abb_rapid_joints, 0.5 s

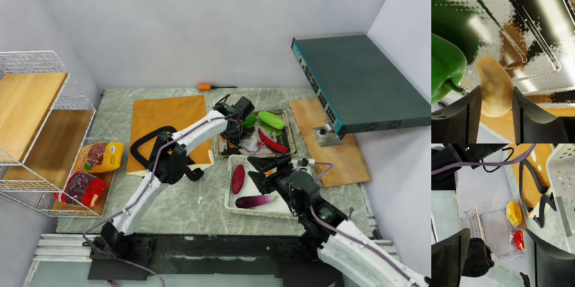R joints 40 30 17 -3 10 95, 214 -119 203, 85 47 -26, -24 -9 -97, 59. L joints -44 150 139 -60 -3 85, 451 -60 42, 29 -19 -94, -74 58 -35, 30. Camera -150 -24 888, 55 3 -84, 2 -100 -2
T_ROB_R: MoveAbsJ [39.9,30.4,17.4,-3.2,10.2,95.3], vmax, fine, tool0;
T_ROB_R: g_MoveTo 59.3;
T_ROB_L: MoveAbsJ [-43.8,150.4,139.1,-59.7,-2.9,84.6], vmax, fine, tool0;
T_ROB_L: g_MoveTo 30.3;

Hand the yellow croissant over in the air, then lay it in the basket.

T_ROB_R: g_MoveTo 58.1;
T_ROB_L: MoveAbsJ [-43.9,146.9,137.8,-59.4,-2.8,84.5], vmax, fine, tool0;
T_ROB_L: g_MoveTo 11.8;
